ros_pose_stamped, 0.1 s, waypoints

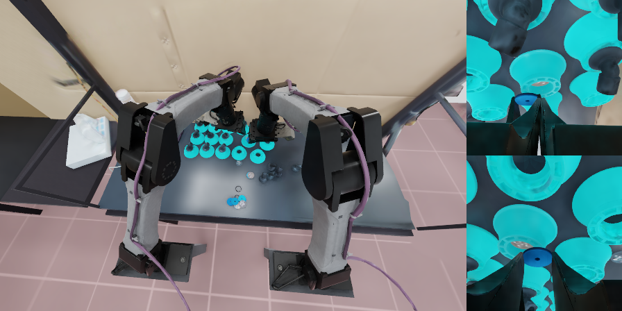R 425 -54 44, 9 4 -100, -100 -1 -9, 23. L 441 -13 61, 13 -16 -98, 97 -17 15, 0. Camera 66 -19 587, 46 6 -89, 7 -100 -3
right_pose: {position: {x: 0.4246, y: -0.0538, z: 0.0436}, orientation: {x: -0.710, y: 0.702, z: -0.019, w: 0.044}}
right_gripper: {position: 0.0231}
left_pose: {position: {x: 0.4415, y: -0.0131, z: 0.0611}, orientation: {x: 0.765, y: 0.636, z: -0.003, w: 0.103}}
left_gripper: {position: 0.0000}

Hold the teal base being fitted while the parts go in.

right_pose: {position: {x: 0.4295, y: -0.0520, z: 0.0530}, orientation: {x: -0.711, y: 0.701, z: -0.014, w: 0.056}}
right_gripper: {position: 0.0189}
left_pose: {position: {x: 0.4425, y: -0.0118, z: 0.0608}, orientation: {x: 0.767, y: 0.633, z: -0.004, w: 0.101}}
